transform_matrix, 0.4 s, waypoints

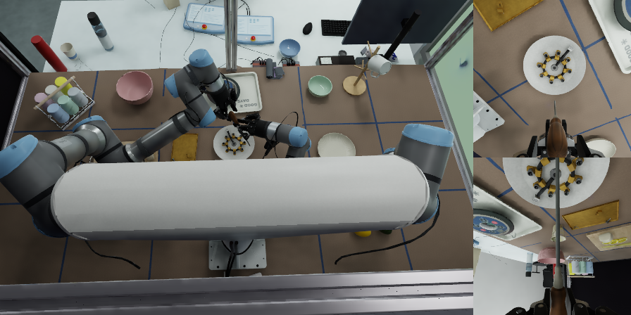R 468 -18 278, 47 78 -42, -86 51 0, 24. L 483 7 329, -22 -35 -91, 86 -51 -1, 52. Camera -165 23 1438, 37 -2 -93, -4 -100 1
right matrix: -0.215 -0.858 0.467 0.468 -0.363 0.514 0.777 -0.018 -0.907 -0.003 -0.422 0.278; gripper: 0.024
left matrix: 0.466 0.858 -0.218 0.483 0.782 -0.514 -0.352 0.007 -0.414 -0.007 -0.910 0.329; gripper: 0.052

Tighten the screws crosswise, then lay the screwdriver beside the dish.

right matrix: -0.216 -0.859 0.465 0.467 -0.366 0.513 0.777 -0.018 -0.905 -0.003 -0.425 0.278; gripper: 0.000
left matrix: 0.458 0.863 -0.212 0.478 0.784 -0.504 -0.361 0.002 -0.419 -0.001 -0.908 0.308
